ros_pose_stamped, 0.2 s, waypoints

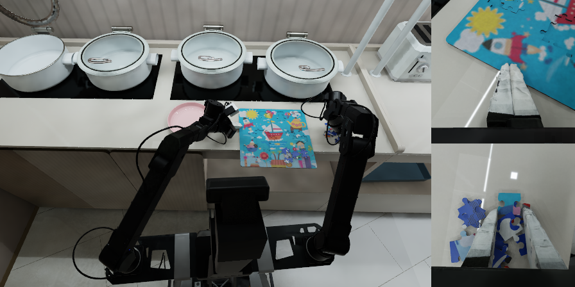R 422 -547 16, 5 -67 -74, -100 -5 -1, 32. L 490 -101 14, 36 -79 -50, -91 -41 -1, 0. Camera -113 44 809, 54 -4 -84, -6 -100 0
right_pose: {position: {x: 0.4221, y: -0.5473, z: 0.0164}, orientation: {x: 0.676, y: -0.644, z: 0.264, w: 0.242}}
right_gripper: {position: 0.0324}
left_pose: {position: {x: 0.4903, y: -0.1014, z: 0.0145}, orientation: {x: 0.726, y: -0.472, z: 0.422, w: 0.268}}
left_gripper: {position: 0.0000}

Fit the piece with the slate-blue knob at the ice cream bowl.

right_pose: {position: {x: 0.4213, y: -0.5485, z: 0.0141}, orientation: {x: 0.679, y: -0.642, z: 0.261, w: 0.243}}
right_gripper: {position: 0.0330}
left_pose: {position: {x: 0.4904, y: -0.1014, z: 0.0145}, orientation: {x: 0.726, y: -0.472, z: 0.423, w: 0.268}}
